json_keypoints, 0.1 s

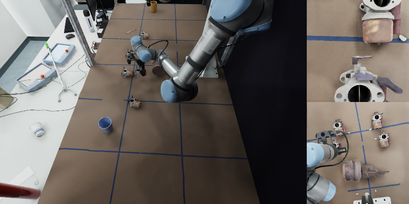R 448 -9 529, -9 5 -99, -16 -99 -3, 7. L 500 146 65, -9 -4 -100, 1 -100 4, 66. Camera 364 1093 1017, 3 -56 -83, -100 -4 -1
{"right": {"points": [458.6, -15.1, 648.3, 450.0, 3.7, 529.4, 445.6, -22.5, 528.5]}, "left": {"points": [510.4, 150.7, 184.4, 500.1, 103.5, 66.5, 499.2, 189.2, 63.4]}}

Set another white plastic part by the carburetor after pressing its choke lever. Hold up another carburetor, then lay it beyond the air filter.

{"right": {"points": [458.5, -15.1, 648.5, 449.5, 0.7, 529.5, 446.2, -19.5, 528.8]}, "left": {"points": [510.4, 150.6, 148.9, 499.8, 123.1, 30.3, 499.3, 169.4, 28.6]}}
